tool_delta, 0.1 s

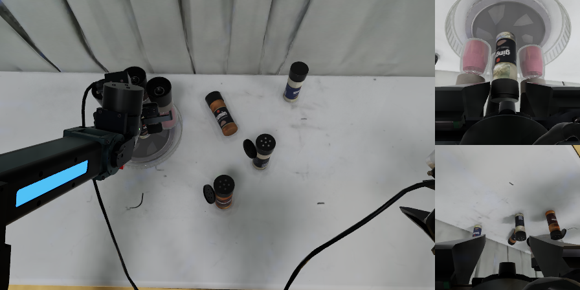R 296 474 141, -37 82 43, -76 0 -65, 60. L -184 610 367, -11 71 69, -99 1 -17, 50. Camera 719, -1 90 44, 100 1 0

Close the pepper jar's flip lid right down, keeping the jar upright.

R492501525496492496507 L498502479500500500501
